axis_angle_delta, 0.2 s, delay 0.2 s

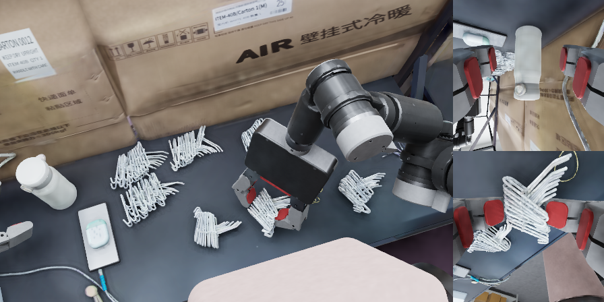R 275 -108 50, -13 16 -98, -79 -61 0, 31. L 422 402 94, 37 -76 -54, 90 44 0, 106. Camera 82 36 897, 38 -11 -92, -29 -96 0

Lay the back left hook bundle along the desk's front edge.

right position: 0.0 0.0 -1.2; rotation: 0.07 -0.89 -0.44 0.1; gripper: 0.2
left position: 0.0 0.0 0.0
